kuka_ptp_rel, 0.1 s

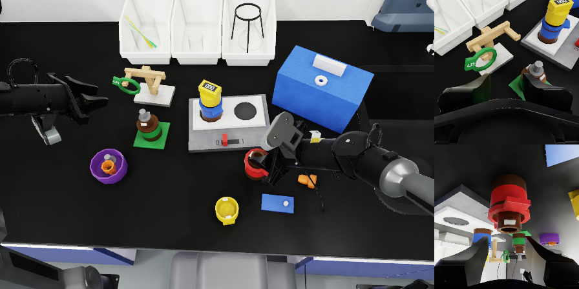R joints 24 90 -45 72 28 -96, 302 -58 102, 37 63 -68, -87 50 -1, 50. L joints 27 101 -73 -56 65 -81, 408 326 166, 54 -58 -61, -74 -68 0, 41. Camera -9 4 697, 48 6 -87, 4 -100 -4

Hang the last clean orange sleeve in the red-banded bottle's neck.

R: PTP_REL {A1 -1.45, A2 -1.66, A3 -0.42, A4 -4.21, A5 1.90, A6 3.12}
R: GRIP(49.7)
L: GRIP(42.2)
